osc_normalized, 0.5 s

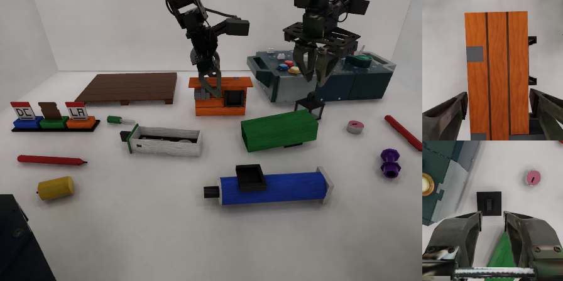R 406 -197 106, 11 -23 -97, -88 -48 2, 29. L 457 17 68, 0 -34 -94, -100 -1 0, 65. Camera -111 29 324, 80 1 -60, 0 -100 -1

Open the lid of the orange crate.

[-0.003, -0.004, -0.005, 0.000, 0.000, 0.000, 0.17, -0.024, 0.072, 0.213, 0.003, -0.003, 0.005, -0.95]
